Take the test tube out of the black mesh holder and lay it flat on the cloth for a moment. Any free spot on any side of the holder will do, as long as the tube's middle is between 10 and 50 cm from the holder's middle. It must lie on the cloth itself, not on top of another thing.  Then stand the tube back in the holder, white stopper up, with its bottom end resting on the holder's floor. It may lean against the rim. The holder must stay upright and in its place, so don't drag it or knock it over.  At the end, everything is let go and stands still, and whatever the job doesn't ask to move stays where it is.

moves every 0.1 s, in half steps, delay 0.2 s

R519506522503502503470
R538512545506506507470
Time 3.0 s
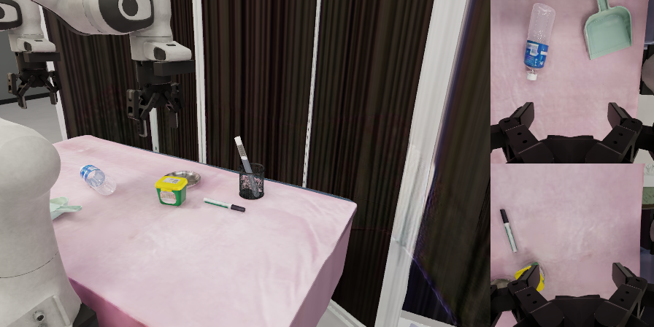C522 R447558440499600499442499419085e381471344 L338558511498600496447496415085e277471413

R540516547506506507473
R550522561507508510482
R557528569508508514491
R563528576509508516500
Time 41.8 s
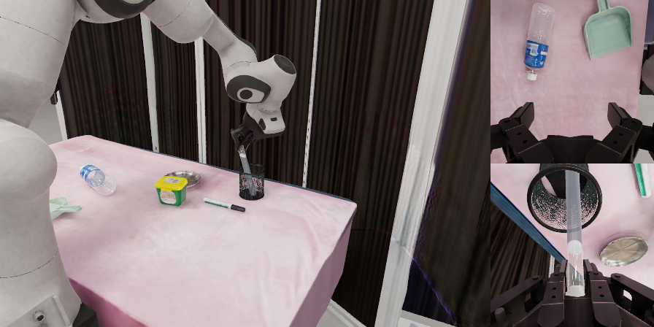C522 R494591512466582547416497445018e435484414 L338558511498600496447496415085e277471413

R508508512
R507504509
R506498507
R505496505
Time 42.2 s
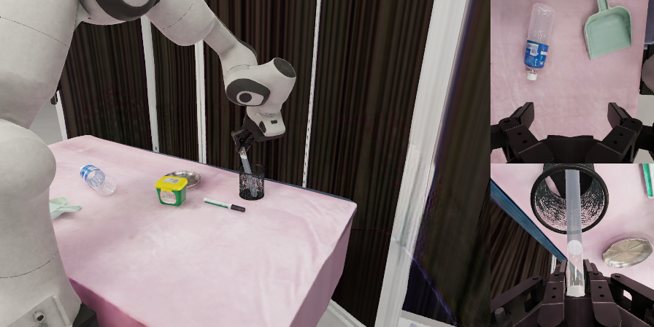C522 R495593513467581548416499445018e436485415 L338558511498600496447496415085e277471413

R502496501
hold
hold
hold
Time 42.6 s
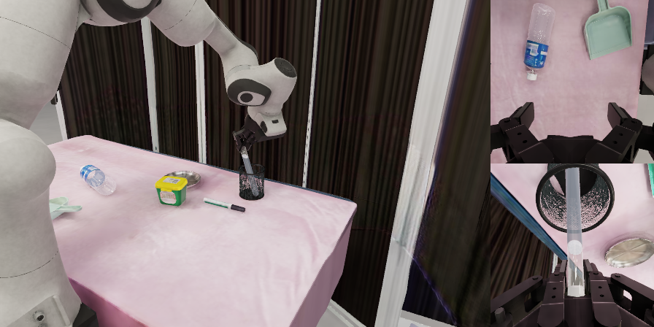C522 R496593514468581549416500445018e436486415 L338558511498600496447496415085e277471413

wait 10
R498498499501500502540
R498496499501500502540
R499492496501500502540
R503488495500500500540
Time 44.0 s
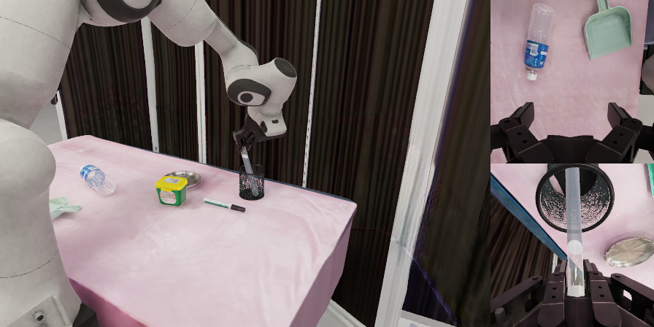C522 R495593514467581548416499445027e436486415 L338558511498600496447496415085e277471413

R509468487500500500540
R514448477500500500540
R520414469500500500531
R525388462500500500522
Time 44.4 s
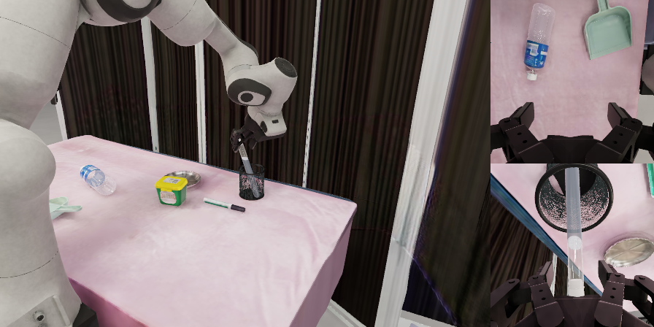C522 R496591513467581549416499445062e436485414 L338558511498600496447496415085e277471413

R521374465498500499514
R517372470496502499505
R507408479
R501448487
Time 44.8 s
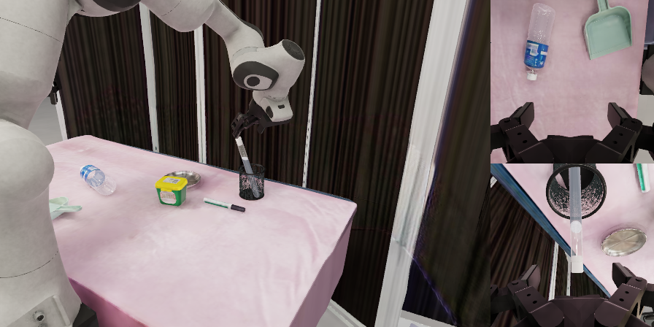C522 R499575510467580550417500445085e434481409 L338558511498600496447496415085e277471413

R499484490494502500500
R499504490494500500500
R502508491494500500500
R502506493
